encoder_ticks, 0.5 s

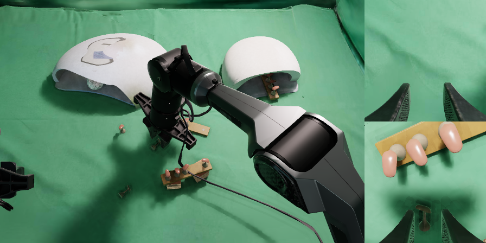R joints 39 134 -109 9 68 78, 338 33 29, -9 15 -98, -69 -72 -5, 24. L joints -16 52 -36 13 51 -18, 209 282 153, 50 0 -86, -2 -100 0, 30. Camera -1 -13 681, 50 0 -86, -1 -100 0
2496,3575,804,2156,2821,2935,24,1869,2638,1642,2200,2623,1846,30

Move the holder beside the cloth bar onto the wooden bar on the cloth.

2499,3596,803,2161,2804,2919,21,1869,2638,1642,2200,2623,1846,30
